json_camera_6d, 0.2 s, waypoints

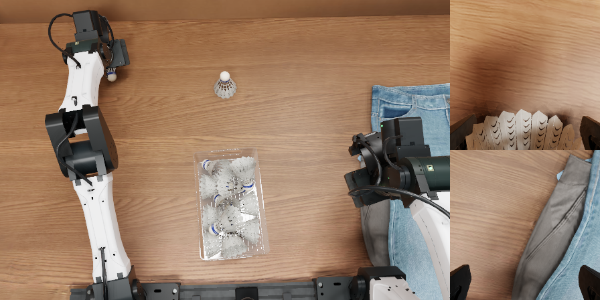R 295 65 790, 4 11 99, 94 -33 0, 73. L -319 -258 1068, -9 -21 97, 98 -20 5, 72. Camera 939, -1 -34 -94
{"right": {"position": [0.295, 0.065, 0.790], "rotation": [-0.331, -0.936, 0.116, 0.943, -0.333, 0.003], "gripper": 0.073}, "left": {"position": [-0.319, -0.258, 1.068], "rotation": [-0.187, -0.956, -0.226, 0.978, -0.202, 0.045], "gripper": 0.072}}

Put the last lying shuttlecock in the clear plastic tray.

{"right": {"position": [0.293, 0.067, 0.787], "rotation": [-0.331, -0.939, 0.093, 0.943, -0.331, 0.023], "gripper": 0.074}, "left": {"position": [-0.319, -0.258, 1.068], "rotation": [-0.187, -0.956, -0.228, 0.978, -0.202, 0.045], "gripper": 0.066}}
